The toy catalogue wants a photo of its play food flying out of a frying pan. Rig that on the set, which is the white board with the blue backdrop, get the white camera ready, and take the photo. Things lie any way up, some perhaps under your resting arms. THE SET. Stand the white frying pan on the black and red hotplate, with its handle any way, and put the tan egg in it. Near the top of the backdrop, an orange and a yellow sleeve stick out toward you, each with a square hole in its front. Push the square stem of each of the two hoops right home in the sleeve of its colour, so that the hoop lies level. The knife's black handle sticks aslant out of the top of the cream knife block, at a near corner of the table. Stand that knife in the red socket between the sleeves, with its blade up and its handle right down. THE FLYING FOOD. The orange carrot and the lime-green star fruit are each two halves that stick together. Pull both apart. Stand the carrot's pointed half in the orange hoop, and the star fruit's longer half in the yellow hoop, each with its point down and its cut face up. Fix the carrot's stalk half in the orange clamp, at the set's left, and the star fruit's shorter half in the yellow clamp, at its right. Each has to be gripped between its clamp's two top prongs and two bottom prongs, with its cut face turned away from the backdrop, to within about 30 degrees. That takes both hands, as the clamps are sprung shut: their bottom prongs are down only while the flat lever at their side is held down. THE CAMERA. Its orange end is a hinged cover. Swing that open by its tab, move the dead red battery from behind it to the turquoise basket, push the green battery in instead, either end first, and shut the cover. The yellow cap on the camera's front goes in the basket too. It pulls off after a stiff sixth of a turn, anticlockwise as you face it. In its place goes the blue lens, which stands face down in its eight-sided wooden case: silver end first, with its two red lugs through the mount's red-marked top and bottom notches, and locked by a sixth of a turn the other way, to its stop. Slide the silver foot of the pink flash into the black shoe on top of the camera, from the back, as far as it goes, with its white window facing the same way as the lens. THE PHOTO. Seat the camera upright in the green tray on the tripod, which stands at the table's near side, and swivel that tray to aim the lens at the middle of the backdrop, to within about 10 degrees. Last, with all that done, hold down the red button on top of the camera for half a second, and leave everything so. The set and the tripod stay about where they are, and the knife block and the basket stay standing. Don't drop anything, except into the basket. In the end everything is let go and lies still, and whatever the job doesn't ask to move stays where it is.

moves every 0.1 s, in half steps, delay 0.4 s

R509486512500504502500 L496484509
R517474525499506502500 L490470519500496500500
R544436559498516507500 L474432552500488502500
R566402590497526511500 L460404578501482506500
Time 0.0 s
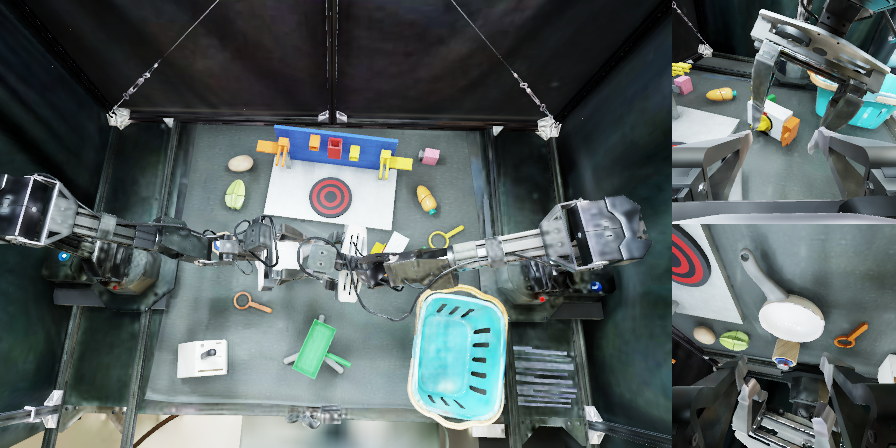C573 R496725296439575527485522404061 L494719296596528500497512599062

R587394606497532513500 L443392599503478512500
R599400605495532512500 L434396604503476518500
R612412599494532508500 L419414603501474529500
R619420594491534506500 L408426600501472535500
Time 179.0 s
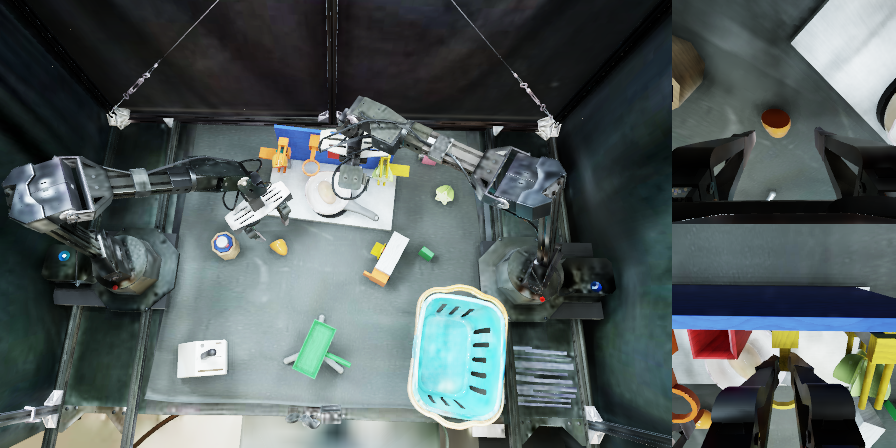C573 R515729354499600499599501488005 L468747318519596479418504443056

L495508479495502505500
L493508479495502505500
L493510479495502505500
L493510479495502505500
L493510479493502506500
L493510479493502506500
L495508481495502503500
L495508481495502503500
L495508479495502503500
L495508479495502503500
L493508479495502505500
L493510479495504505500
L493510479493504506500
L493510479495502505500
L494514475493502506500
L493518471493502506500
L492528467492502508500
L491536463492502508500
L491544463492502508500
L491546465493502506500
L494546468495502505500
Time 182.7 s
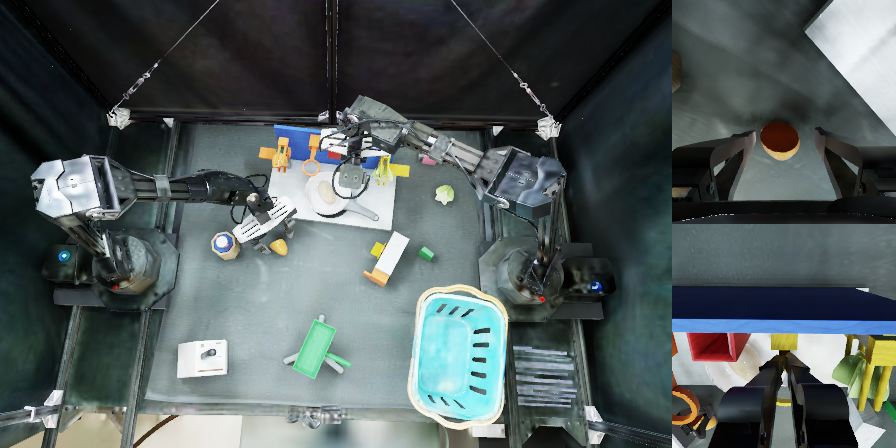C573 R516729355499600499599501487000 L469759313518596478418502443056

L488510478493502506500
L488510478493502506500
L487510481495502505500
L488510478495502505500
L488510478495502505500
L488510478495502505500
L489512480496502507500
L486512479496502507500
L487510481495502505500
L489510480493502506500
L488510478493502506500
L488510478495502505500
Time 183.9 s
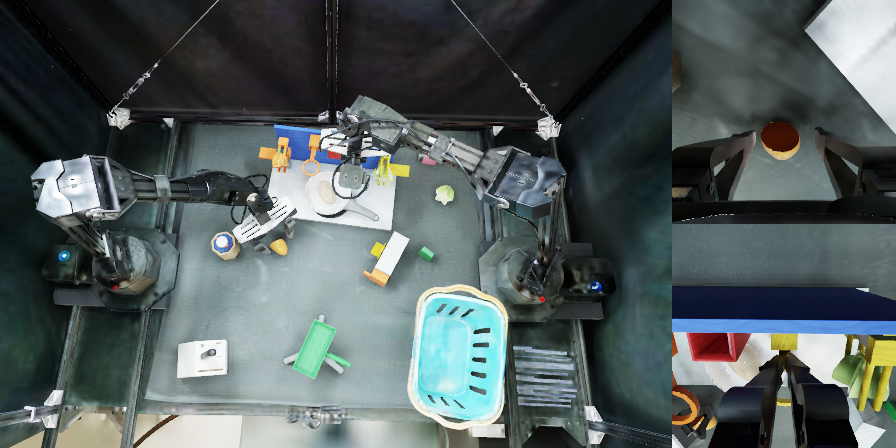C573 R516729355499600499599501487000 L469759313518596478418502443056

L488510478495502505500
L488512478495502505500
R500500500500500500536 L488510478493502506460
R500500500500500500536 L488510478495502505460
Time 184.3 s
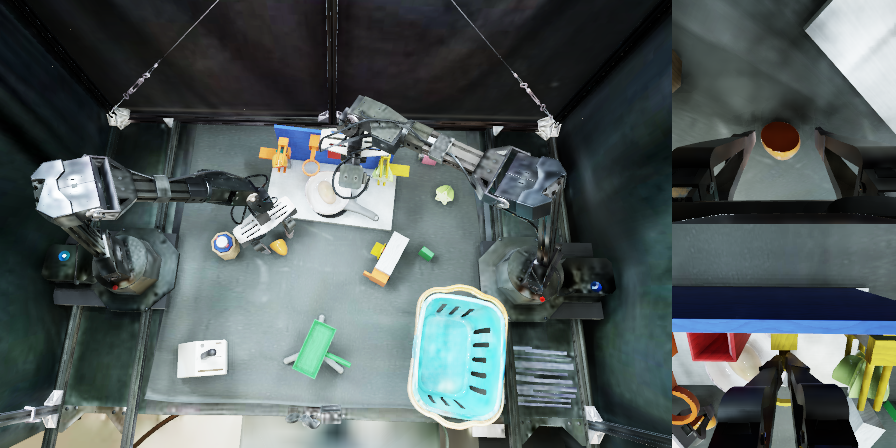C573 R516729355499600499599501487000 L469759313518596477418502443056

R500492500500500500526 L486502479496502507460
R500486500500500500507 L489492480495502505466
R500464500 L491464482495502505466
R498444500 L493440481495502503467
R500426500503500505500 L484418502516516498490
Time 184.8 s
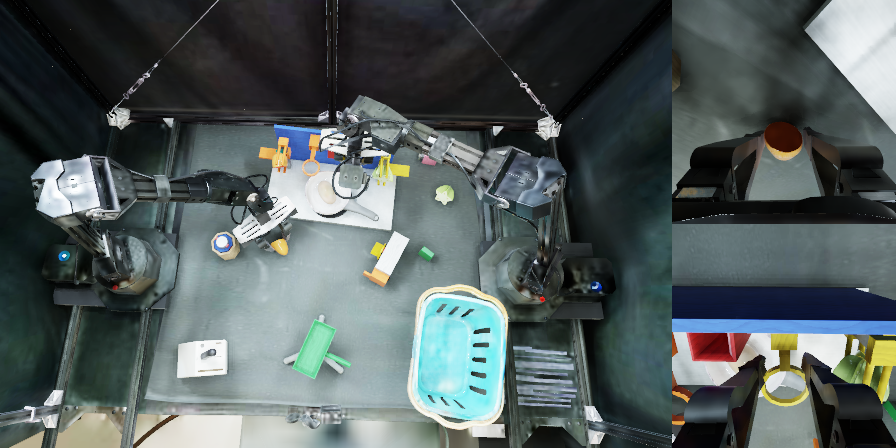C573 R516729355499600499599501487035 L469759313518596478418502443035

R504414499506500509500 L472410520535528493490
R505400497510500516500 L468412545556540492490
R507392496514500521500 L468418560566546493490
R509398496513500519500 L475424572574546498490
